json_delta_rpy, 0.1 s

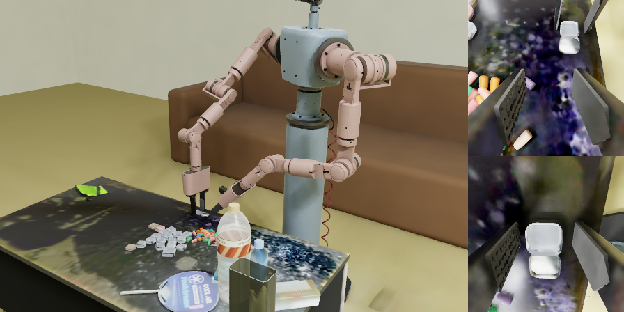R 464 -111 17, 1 11 -99, -84 -54 -7, 49. L 414 22 74, 43 -54 -73, -79 -62 0, 40. Camera 939 1679 943, -32 -88 -34, -94 34 0

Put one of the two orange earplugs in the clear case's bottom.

{"right": {"grip": 0.61}, "left": {"position": {"x": 3.2, "y": 2.3, "z": 0.2}, "rotation": {"roll": 0.4, "pitch": 0.7, "yaw": 0.2}, "grip": 0.48}}
